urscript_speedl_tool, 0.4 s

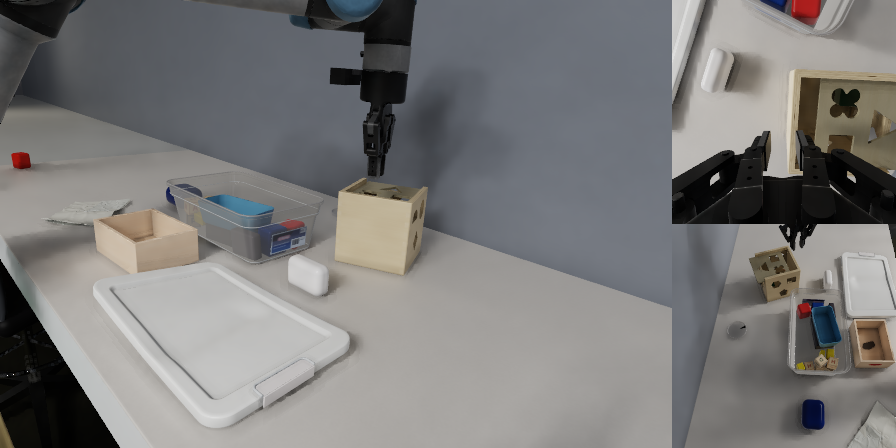R 78 151 766, 0 100 0, 33 0 95, 25. Camera 348, 2 32 95, 100 -6 0

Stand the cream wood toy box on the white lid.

speedl(in_tool([0.000, 0.018, 0.002, -0.01, 0.00, 0.02]), a=5)
rq_move(180)
